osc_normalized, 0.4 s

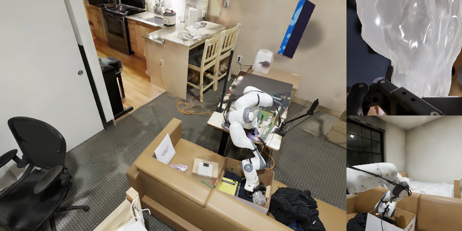R 549 267 102, -4 44 -90, -54 74 39, 88. Camera 1578 46 1680, -65 -36 -66, -48 87 0

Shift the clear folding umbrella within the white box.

[0.004, 0.001, -0.003, 0.000, 0.000, 0.000, -0.99]
